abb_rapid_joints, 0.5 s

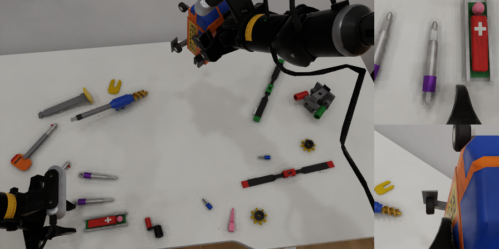R joints 22 115 -69 -31 -11 15, 495 -80 264, 71 40 -58, 58 -80 15, 68. L joints 11 128 -31 86 -32 14, 222 238 57, 5 -51 -86, -100 -6 -2, 41. Camera 19 24 718, 51 -6 -86, -11 -99 0
T_ROB_R: MoveAbsJ [22.1,115.5,-69.1,-31.0,-11.2,14.5], vmax, fine, tool0;
T_ROB_R: g_MoveTo 67.9;
T_ROB_L: MoveAbsJ [11.3,128.2,-31.0,85.9,-32.1,14.0], vmax, fine, tool0;
T_ROB_L: g_MoveTo 41.2;

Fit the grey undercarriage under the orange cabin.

T_ROB_R: MoveAbsJ [21.8,117.9,-73.6,-18.2,0.5,20.8], vmax, fine, tool0;
T_ROB_R: g_MoveTo 56.5;
T_ROB_L: MoveAbsJ [11.2,128.8,-31.0,86.0,-31.2,14.2], vmax, fine, tool0;
T_ROB_L: g_MoveTo 41.8;
